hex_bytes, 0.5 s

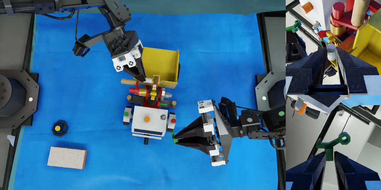R 96 489 7, -92 36 -13, 30 46 -84, 10. L -1 488 164, 38 63 -68, 9 71 70, 11. Camera 657, 1 97 23, 100 -1 0

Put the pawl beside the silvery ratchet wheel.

9655A3730B25820A5BFFF800800800800800800FFF
